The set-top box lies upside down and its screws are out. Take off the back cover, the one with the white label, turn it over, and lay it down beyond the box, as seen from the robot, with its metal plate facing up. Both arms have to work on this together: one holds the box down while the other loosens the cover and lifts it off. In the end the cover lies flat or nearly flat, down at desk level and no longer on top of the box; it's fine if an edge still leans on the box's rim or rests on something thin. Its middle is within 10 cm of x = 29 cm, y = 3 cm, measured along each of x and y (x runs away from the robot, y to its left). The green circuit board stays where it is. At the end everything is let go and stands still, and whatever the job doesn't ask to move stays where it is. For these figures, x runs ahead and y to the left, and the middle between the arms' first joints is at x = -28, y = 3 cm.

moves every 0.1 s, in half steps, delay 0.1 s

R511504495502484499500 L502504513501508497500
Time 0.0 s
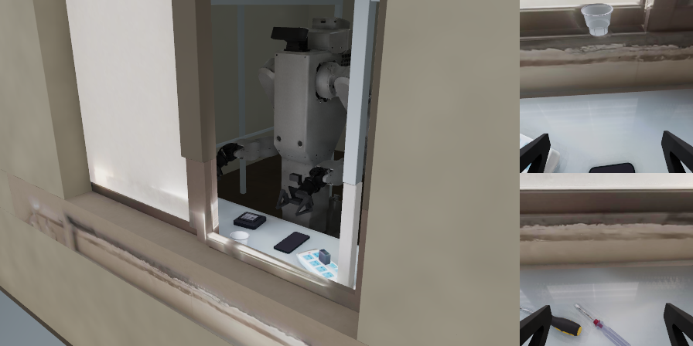C520 R436675725438535430425500566089e546668840 L529677645438536430426502567089e633667766

R523508492503468501500 L504508524501516497500
R534514490504462502500 L507514541501522494500
R537520495507464503500 L511520550500520493500
R546524489506462501500 L507518555501520494500
R548520485503460501500 L506520556501522494500
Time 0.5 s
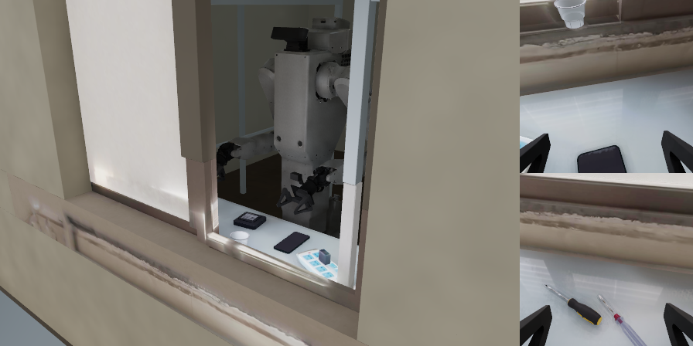C520 R444677722459536416410499544089e536666850 L529679654430539441437503577089e642664766

R543522489504462502500 L508518552499522496500
R541522490506462501500 L508518552499520496500
R543520486506462501500 L506520553501520494500
R541518485504462502500 L505522554501522494500
R538516485502462503500 L504520550498522494500
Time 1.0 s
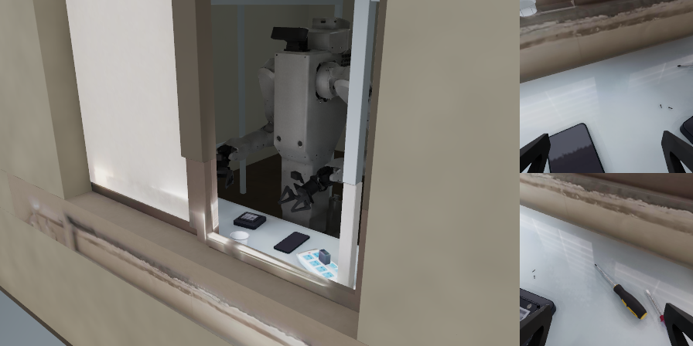C520 R457682719490539408401500510089e521663860 L529683669421542456453504588089e653658765

R538520485502462503500 L503522548498520494500
R538520485504462502500 L498522552501520494500
R535518484503462501500 L498524552501522494500
R535518484501462502500 L498524549499522496500
R532520484502464503500 L497526547498520494500
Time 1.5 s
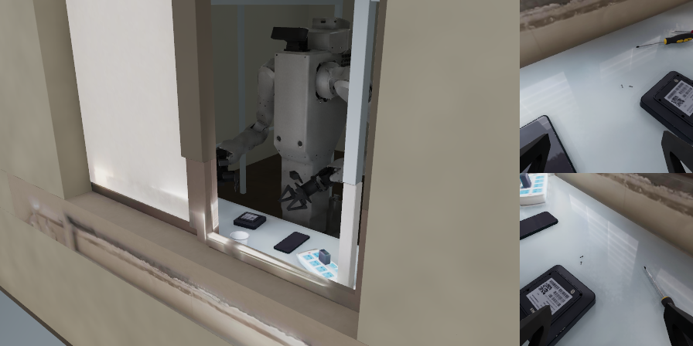C520 R469687715523541411403501476089e504661861 L528687683415545472470504595089e662653761

R535520484502462503500 L495528547500520493500
R532520484502462503500 L490530547501522494500
R528520481502464503500 L487532539499520496500
R528522481502464503500 L484532537499520496500
R530522480501462502500 L478532531499522496500e502510448
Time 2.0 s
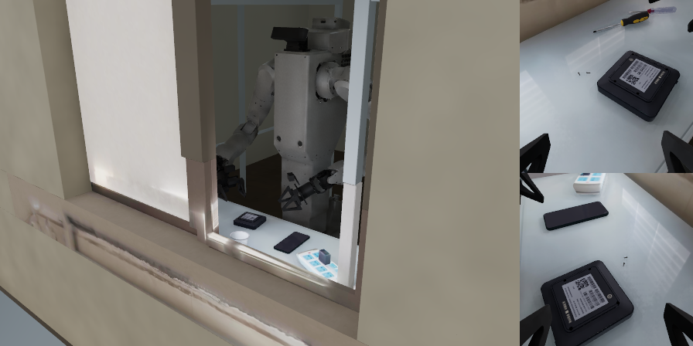C520 R481693711551542425417503445089e490662854 L526694697414549489489503599089e667651756

R524522482501466502500 L477528523498520497500e497514445
R509512485501480504500 L486520507496512498500
R506510487499480503500 L486518500496510498500
R513514491501476502500 L482518505499512498500
R515518490501478502500 L480518506501512497500
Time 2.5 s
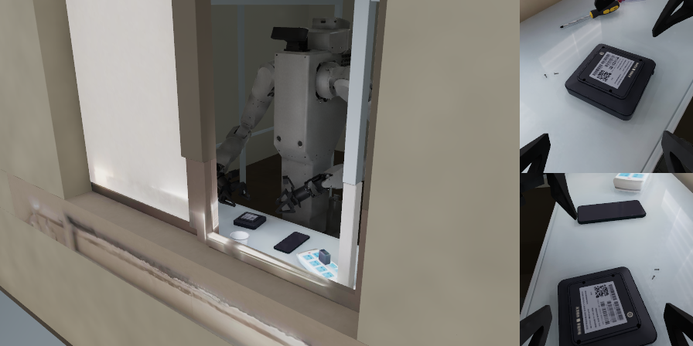C520 R488697709569542441434504425089e482663845 L521700704414551501503503600089e666654747

R502506489499486503500 L487512494499508498500
R503506491499488503500 L490510492497506499500
R505508492499486503500 L491512497499506498500
R510510493500484500500 L489514498499508498500
R508508490500486500500 L488512493499508498500
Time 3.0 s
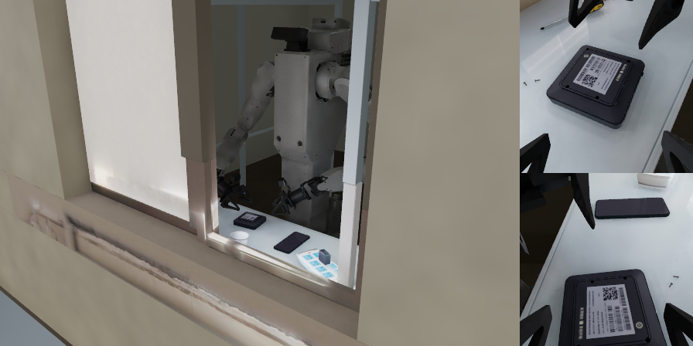C520 R490699708576543451445504417089e477664838 L517703706415552508511502599089e663656743

R506508491499486503500 L489512490498508497500
R506506494499490503500 L493508493498506497500
R501502494 L497506492
L502504492
L503506493
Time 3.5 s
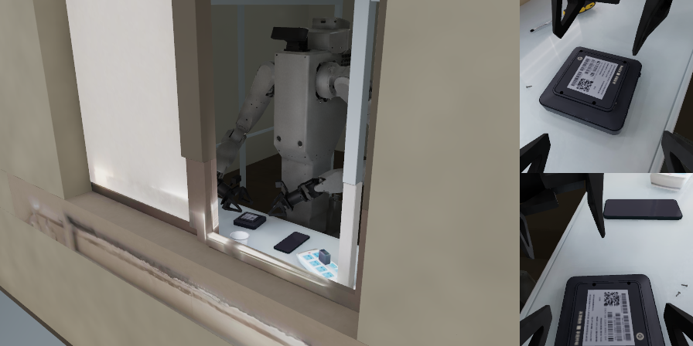C520 R491700706579543457451504413089e476664834 L515704706416553512516503599089e661658739

L503506493
L503504493
L501502494
L499500496
hold
hold
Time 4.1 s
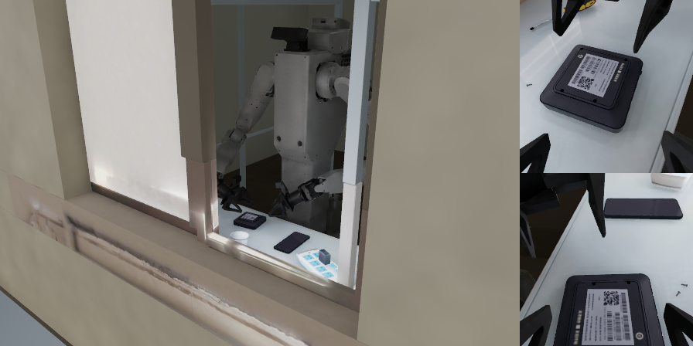C520 R491701706579543457451504413089e476664833 L515704705416553512516503599089e661658738

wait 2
R513514494 L488518496
R521524489 L478530493
R526524488 L473530491
R515512490 L479512497
R507510493 L482508502501500504495
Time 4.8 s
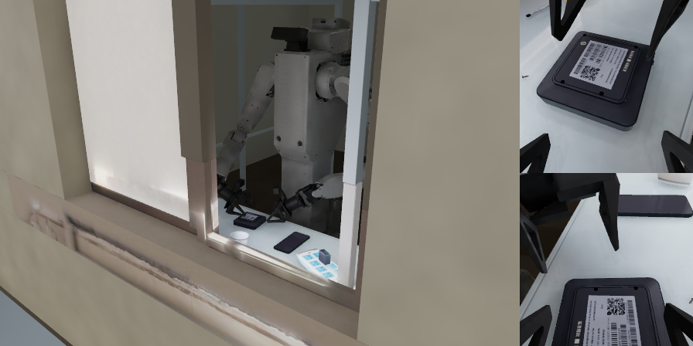C520 R496705705580543459452505412089e478666832 L513711703417555512516503599089e658660737

R506514494 L484510501499502503495
R506514494 L482514502
R509512492 L484510501
R509510492 L484506501
R506510494500500500500 L485508503
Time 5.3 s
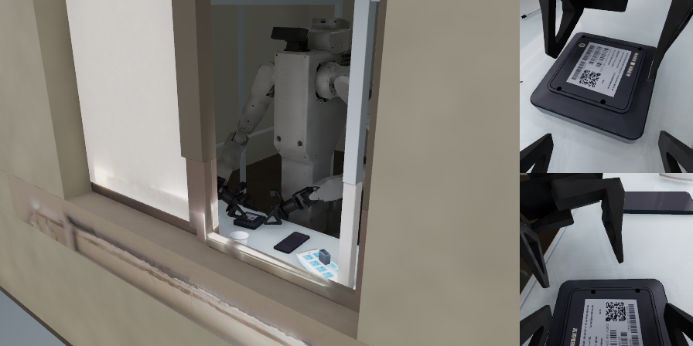C520 R497708704580543459452505412089e479667831 L510713704417554512517503599084e655662736

R506510494 L485508503
R504508495 L488506500
R502502496 L492500503
L495498503
L497498502
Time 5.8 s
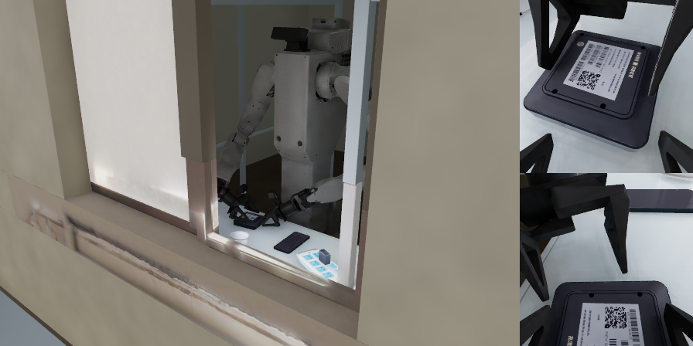C520 R499709703580543459452505412089e480667829 L508715704417554513517503599084e653663737

L497498502
L495496503
L497498502
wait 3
R499504498 L496498501500500500494
R501508497 L495496503500500500494
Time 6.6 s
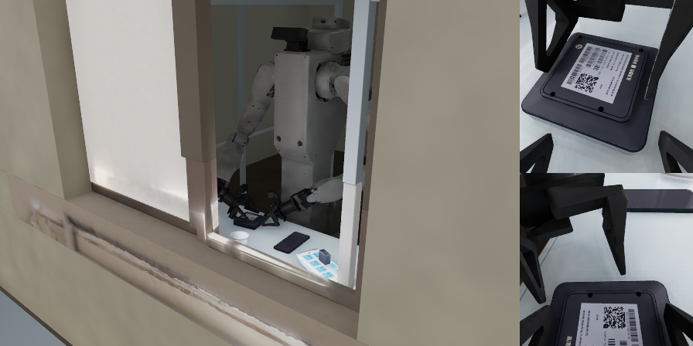C520 R499709703580543459452505412089e480667829 L508715704416553513517503598083e652664737

R499506498500500500494 L495496503500500500488
R501500497500500500494 L498498501500500500488
R502498499500500500488 L500500500500500500490
R502500499500500500488
R502502499500500500488
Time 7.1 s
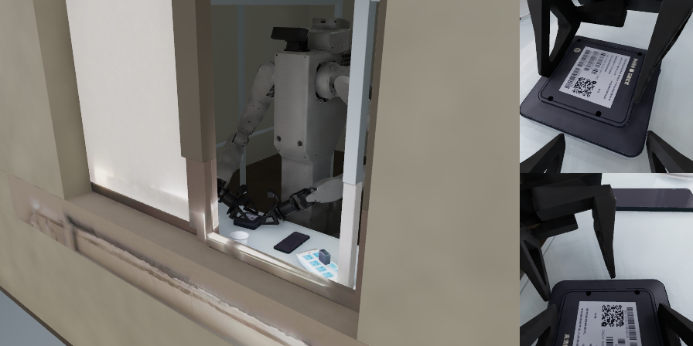C520 R498710702580543458452504412079e480667829 L507714704416553513517503598064e652664737

R501502502500500500488
R501502502500500500494
R500502500500500500494
R515496497500500500494 L500502500
R531492496500500500504 L500504500
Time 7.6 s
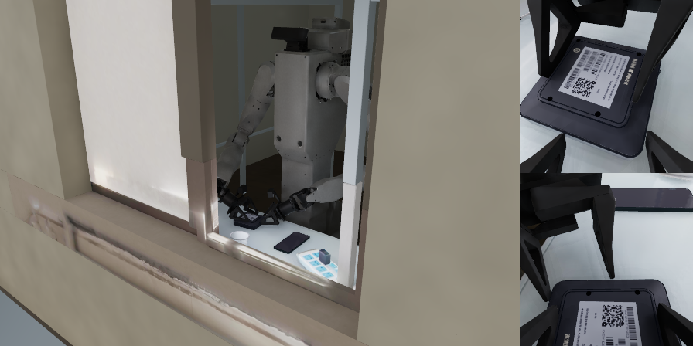C520 R498710702580543458452504412078e480667829 L507714704416553513517503598064e652664737

R527486497
R521478499
R519474500 L499502503
R519468500498498494500 L501502504
R517464501497498495500
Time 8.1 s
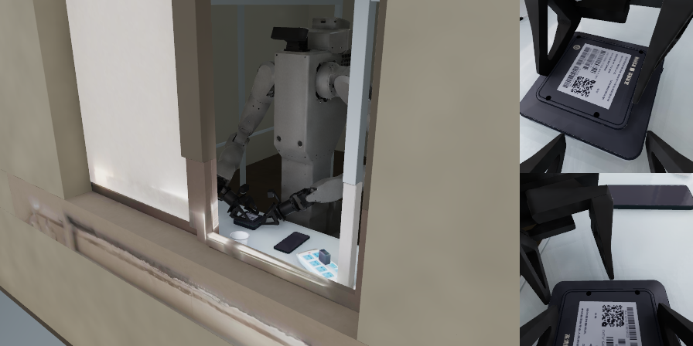C520 R499709702577547457450504414078e481667829 L507714704416553512516504599064e652664737

R517462501496496493500
R517472501498496494500
R510482501
R498484501
R494482502
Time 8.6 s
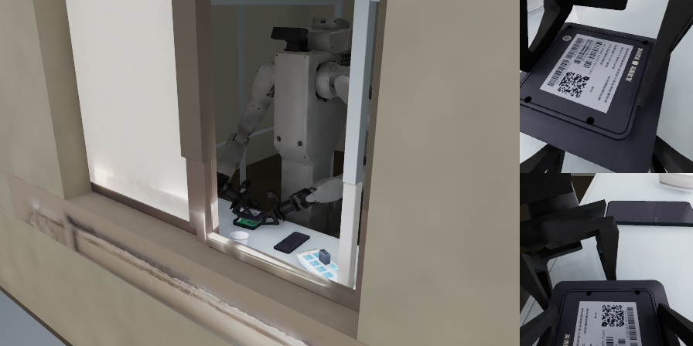C520 R502704702579544458452504413078e480667830 L507715705416553513517503599064e652664737

R492482503
R491482504
R492486503
R497490499
R500494500
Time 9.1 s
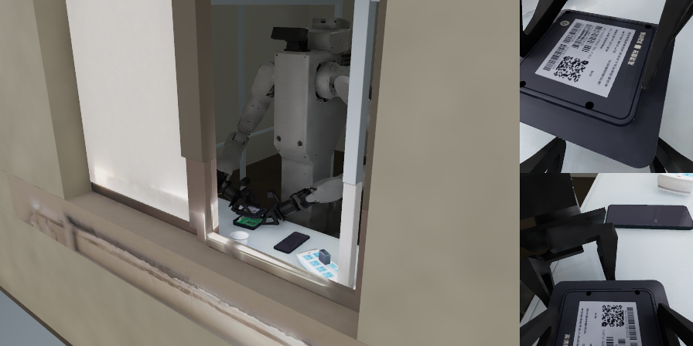C520 R500701702579544458452504413078e480667830 L507715705416553513517503599064e652664737

R500494500
R498494501
R500494500
R500496500
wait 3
R498496501483500507500 L508498497503506505508
R500494500468498514500 L515494497507512510508
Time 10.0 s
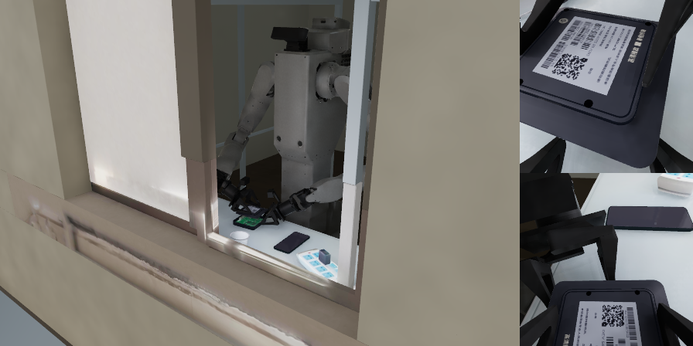C520 R500700702580544458452502412078e480667831 L507714705416552514518503598065e652664736

R501496502464498514500 L527492490507514510507
R505502508467496515500 L535492480504512509500
R506498506467496515500 L533486478504512509496
R505494504464496514500 L528484481507514510500
R501492502464496514500 L523482480507516510494
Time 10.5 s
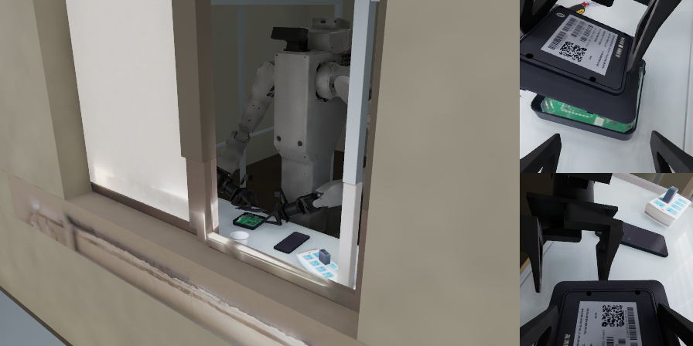C520 R500697701576538447457468416078e482666836 L512710703413541527530500595070e656661731

R502494503466496513500 L520482475505514508500
R505494504466496513500 L514478470504512509493
R504494502464498514500 L510474467505512511495
R507494503464498514500 L506474470505514511493
R507494503466496513500 L505474471505514511500
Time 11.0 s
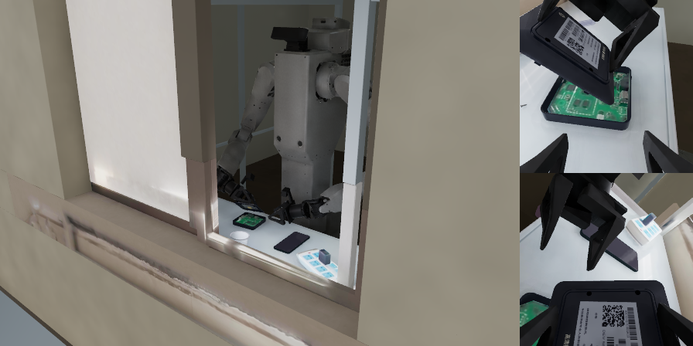C520 R499695701572530437466437431078e485666840 L517705699414531541543497590059e657660723

R510492501466496513500 L501472468505514511493
R509490499464496514500 L500472467505514511500
R509492499464496511500e510500508 L496472469505512511493
R512494500464496511500e504500507 L494470468505512511500
R504500507468496514500 L491472475505512511493
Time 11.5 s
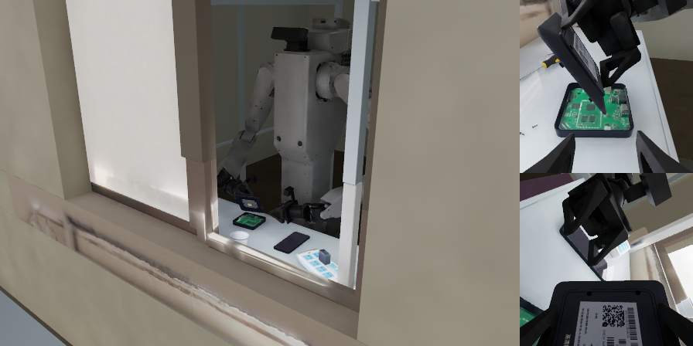C520 R500691700571517432478413455078e489667841 L517697693418519554555497584047e654660715

R496496501472498511500 L489476479504510509500
R499498503479496509500e442476510 L489480483503508508500
R494500502482496512500e450480504 L488484493504508507500
R487498499481498510500 L487488499504508507500
R493500497481498510500 L487488499504508507500
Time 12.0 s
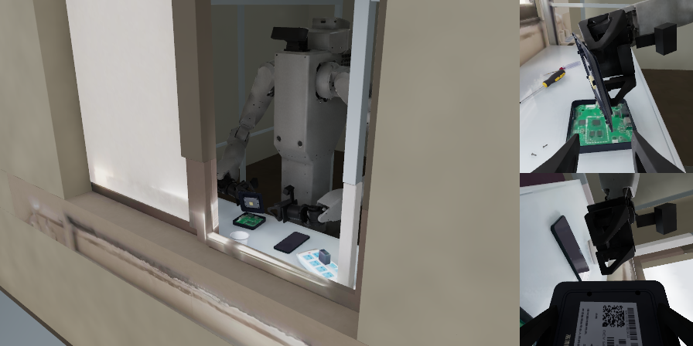C520 R501690700571508430488404476078e481663843 L516692689422511562562498578041e649662709

R504500499486498504500e475490498 L489490498503506505500
R507500500480498506500e469488496 L487492502504508507494
R494502499471498514500 L487492506507512510494
R485502495479500511500 L488494503505508508494
R496504498495500503500e472488494 L490496499
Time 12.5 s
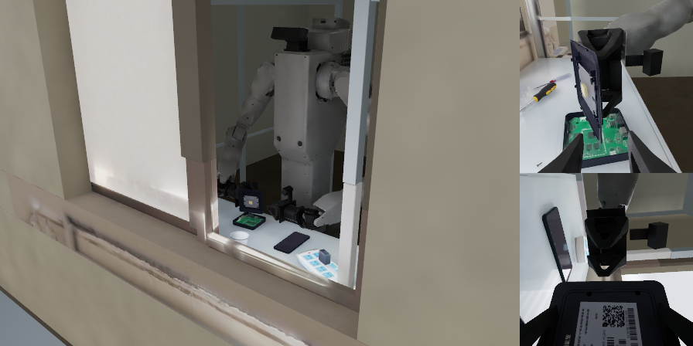C520 R500690700572500431497400496078e477662842 L514690690427503569569499573035e645663707

Re475488498
hold
R490496499
hold
R503500501
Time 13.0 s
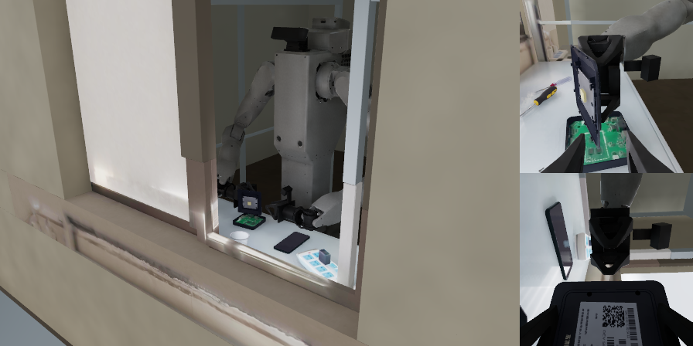C520 R500690700572501431498400497078e474661842 L513690690428502569569500572033e643664707

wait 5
L484500508500498500494
L471502514500498500494
L466500517
L479498509
L485500503501498502493
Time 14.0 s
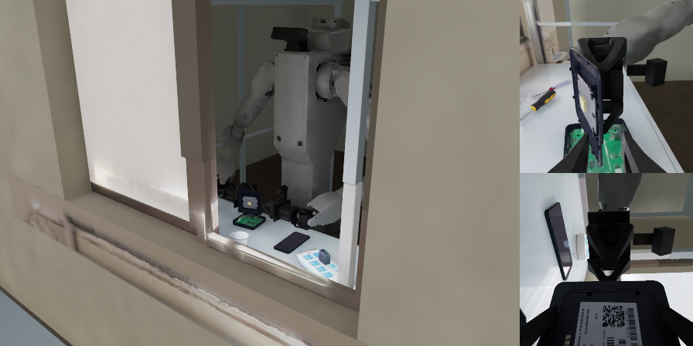C520 R500690700572500431498400497078e474661841 L509690693428501569569500572026e640665708

L487502506501498502493
L486502507
L485502510
L485500510
L486500507
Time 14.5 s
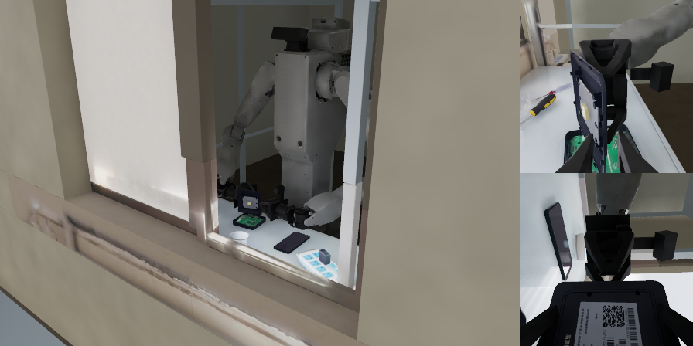C520 R500690700572500431498400497078e474661841 L506690694427500568568500573019e638667709

L488500508500498500500
L493500504500498500492
L498502501500498500492
L502504499499500498490
L502502499499500498492
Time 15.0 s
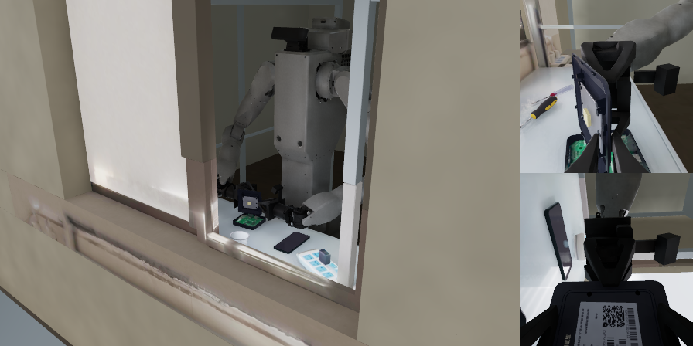C520 R500690700572500431498400497078e474661841 L504690695426500568568500574010e637667710

L500500500500500500494
L503502501500500500495
L501502502500500500495
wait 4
R500500500500500500514
R500500500500500500513
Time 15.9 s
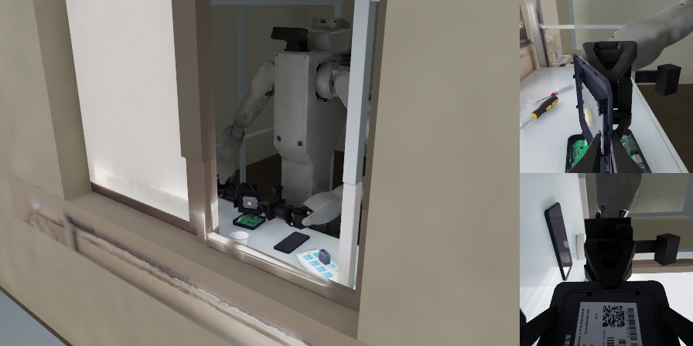C520 R500690700572500431497400497079e474661841 L503690695426500567567500574008e637667710

R500502500500500500509
hold
hold
hold
R503500515 L496500486484502505493
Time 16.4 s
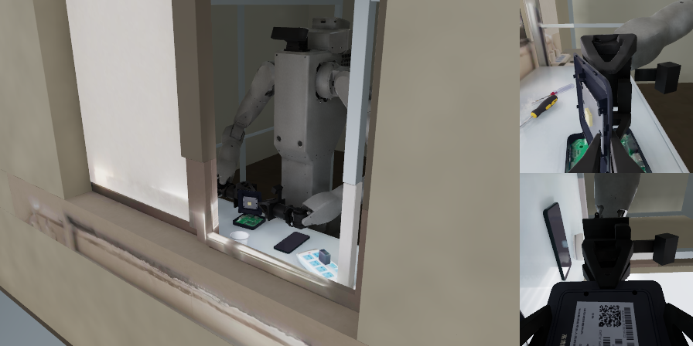C520 R500690700572500431497400497088e473660842 L504690695426500568568500574008e636667709

R504498528 L491500475470506513493
R496494545e451456539 L481500457462506515493
R489494560e435442547 L474498443462506515493
R470494563e431434548 L472500442462506515493
R449482553 L471500440462506515493
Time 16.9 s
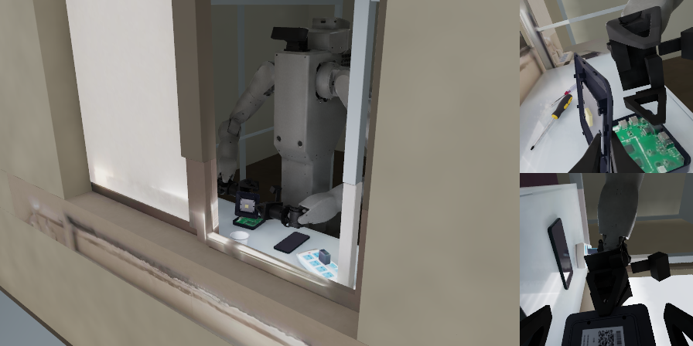C520 R502689709573499431496400497089e468654848 L500691688429510570570526567008e631668704

R459484536 L471504445462506515493
R476490525 L470506448462506515493
R494498513e466470503 L469506449462506515493
R501504509e465474497 L467506450462506515493
R494500502 L464506452465506516493
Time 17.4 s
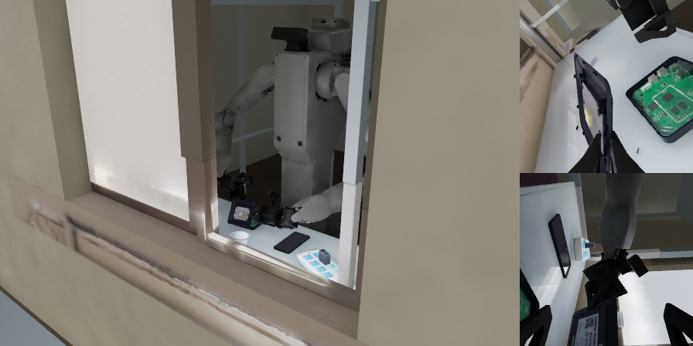C520 R496687716572499431496400497089e459645854 L494694675431525568568555548008e623667695

R480490492 L465508451465506516493
R495494496 L465512451465506516493
Re480486494 L465514454463506517493
Re476482492 L466518455463506517493
R493500500 L467520457466506517493e513442396
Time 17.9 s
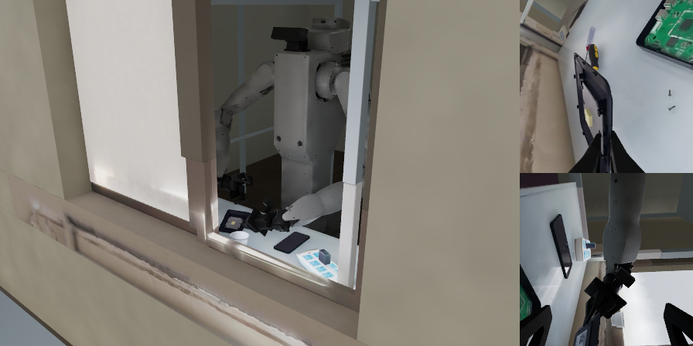C520 R495687716572500431496400496089e455643853 L486699664431537562561576523007e614666690

R484492494 L479530457464508514493e527416365
L493534435458506513493e523416375
R508506505e481486493 L500526431463504510493e512434406
R505504504e480486494 L500522445464504511493e505456442
R493498497 L496518462469504511493
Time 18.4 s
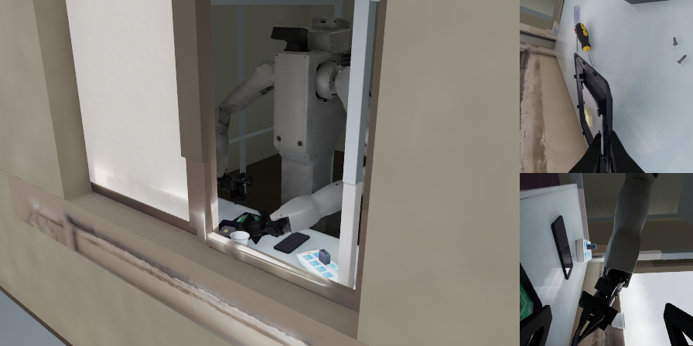C520 R495687716573500431496400496089e453641852 L481707659430545556553585498007e615656673

R487492492 L491510475478502510493
L496512501491502504493e502482477
R509506506 L497512507487502506493e509474470
R505504504e484488494 L503514498479504509493
Re481486493 L501500468473502510493
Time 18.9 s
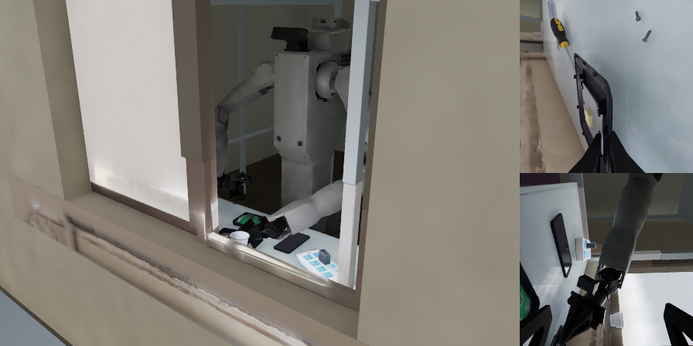C520 R494686716572500431497400497089e451640851 L480713659429548551546587482007e615652668

R493496497 L500498478486500507493e506476472
R491492494 L500506493e501474473
R504502502 L502506489
R508506505 L500502481
R504504502 L501504490
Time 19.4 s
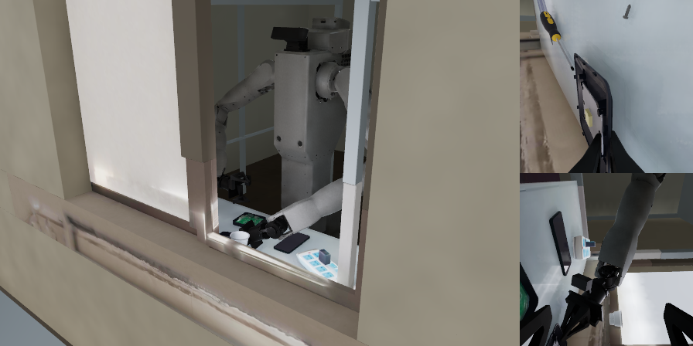C520 R493686715572500431498400497089e449638850 L480714656427549547542587475007e616648664

L502502496e500488488
Re492494495 L504502495e501488487
Re492494495 L505500492
R497498499 L503500491
L503502498
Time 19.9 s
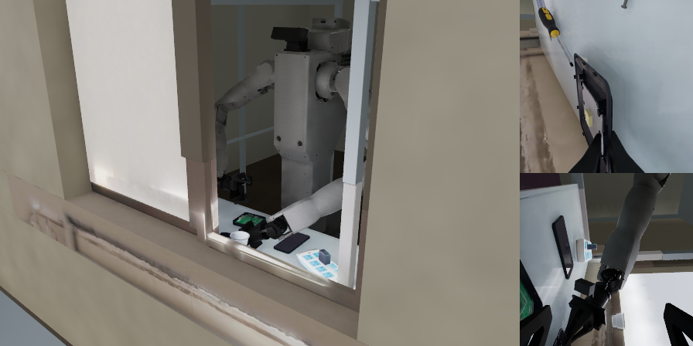C520 R494686716572500431497400497089e449637850 L479714655426549546542587474007e616647663

hold
hold
hold
L501504502499502498514
L499504503500502500505
